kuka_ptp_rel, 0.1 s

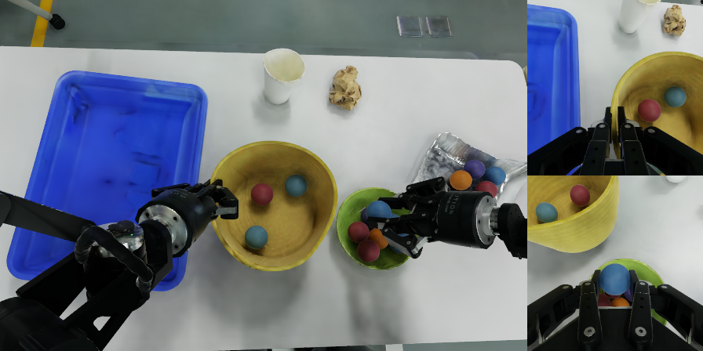R joints 48 -25 -2 93 75 -22 13, 286 -42 122, 23 52 -82, 81 -58 -14, 39. L joints -5 39 -48 -104 -80 24 -21, 321 229 142, 54 -31 -78, -17 -95 26, 9. Camera 158 198 714, 30 -8 -95, -1 -100 8

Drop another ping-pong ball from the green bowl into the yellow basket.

R: PTP_REL {A1 2.81, A2 0.55, A3 0.75, A4 0.65, A5 0.06, A6 -1.59, A7 -1.96}
R: GRIP(35.2)
L: GRIP(0.0)
